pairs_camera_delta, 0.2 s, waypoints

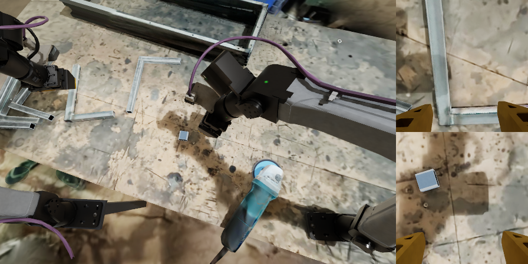R 32 -43 515, -37 12 92, 42 -86 29, 62. L -434 -147 562, -2 6 100, 100 -8 3, 51. Camera 577, -2 -34 -94

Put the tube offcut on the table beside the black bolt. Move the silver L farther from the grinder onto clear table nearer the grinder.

R: position x=-41 y=+16 z=-6 rotation rx=-0.7 ry=-3.1 rz=-4.7 grip=+1 | L: position x=-25 y=+12 z=-8 rotation rx=+2.5 ry=+0.7 rz=-0.7 grip=+1
